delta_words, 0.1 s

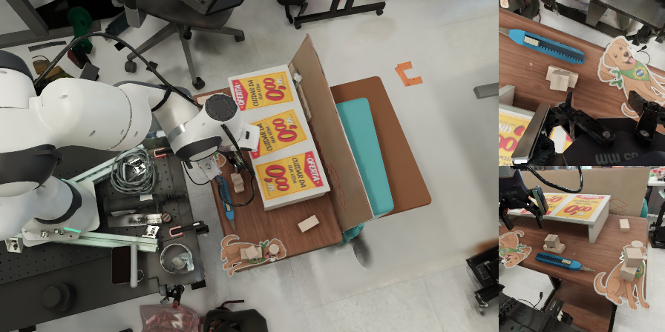R -54 1089 378, 0 100 1, -58 -1 82, 88. Camera 1159, 1 95 30, 100 -1 0

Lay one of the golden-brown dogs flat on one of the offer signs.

R left 48 down 25 away 54 tipnear 1 ccw 26 close 1
